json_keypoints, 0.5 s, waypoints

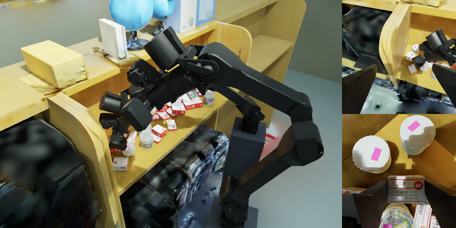R 490 98 43, 43 21 -88, 45 -89 1, 48. L 297 241 345, 77 1 -64, 0 -100 -1, 86. Camera 35 667 697, 28 -75 -60, -94 -35 0
{"right": {"points": [438.5, 72.6, 148.0, 475.1, 128.2, 42.6, 505.6, 67.6, 43.0]}, "left": {"points": [205.0, 240.4, 422.0, 297.1, 188.0, 344.6, 297.3, 294.0, 345.8]}}

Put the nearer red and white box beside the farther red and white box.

{"right": {"points": [443.7, 73.6, 142.2, 475.3, 127.3, 35.0, 505.7, 72.6, 34.9]}, "left": {"points": [205.2, 240.4, 421.9, 297.3, 188.3, 344.4, 297.4, 294.3, 345.7]}}
